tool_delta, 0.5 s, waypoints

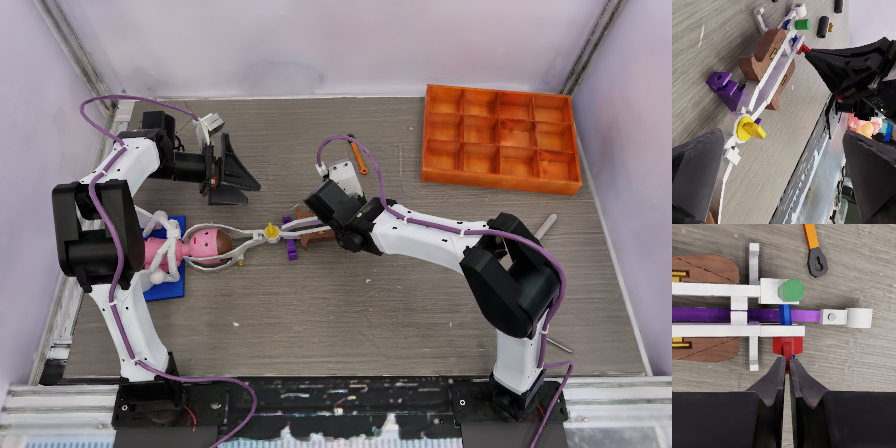R 28 893 496, 2 74 67, 95 -22 22, 5. L -189 833 549, 90 40 15, 43 -88 -21, 89. Camera 962, -1 87 49, 100 2 0

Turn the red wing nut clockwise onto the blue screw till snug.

R501508502543502534495 L500500500500500500501
